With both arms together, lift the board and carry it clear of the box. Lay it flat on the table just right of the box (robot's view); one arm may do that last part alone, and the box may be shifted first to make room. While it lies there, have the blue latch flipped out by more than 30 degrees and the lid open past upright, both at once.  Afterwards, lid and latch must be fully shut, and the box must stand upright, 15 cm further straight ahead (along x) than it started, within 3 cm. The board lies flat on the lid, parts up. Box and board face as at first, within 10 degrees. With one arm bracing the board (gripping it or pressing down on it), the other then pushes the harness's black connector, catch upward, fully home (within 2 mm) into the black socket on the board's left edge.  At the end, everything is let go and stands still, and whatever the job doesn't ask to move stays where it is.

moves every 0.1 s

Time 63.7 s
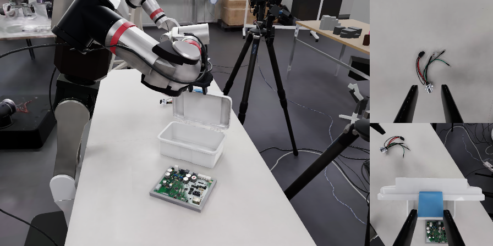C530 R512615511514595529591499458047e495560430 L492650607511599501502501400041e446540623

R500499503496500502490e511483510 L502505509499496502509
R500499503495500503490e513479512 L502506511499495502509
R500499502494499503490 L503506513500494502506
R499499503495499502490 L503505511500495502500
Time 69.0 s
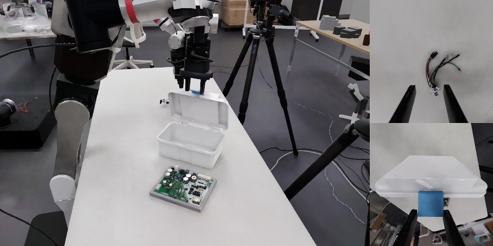C530 R508612504495599485591499459047e503522457 L493655616504600501515500401049e448545621

R497501491504501499490
R496503490504501498490
R495504488504501498490e501507476
R495504488505500498490e501509474
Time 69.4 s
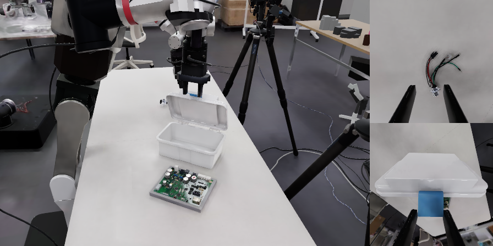C530 R506614500497599490591499459047e504522449 L493655616504600501515500401049e448545621

R496504488505500498490
R496503489505500498490
R497503490504501498490
R497504490503501498490
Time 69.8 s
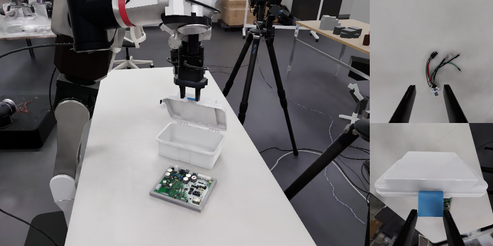C530 R504615495500600496591499459047e503523441 L493655616504600501515500401049e448545621

R497505490504501498490
R497506489505500498490e497510477
R497507488504500498490e496512476
R496507489504501498490
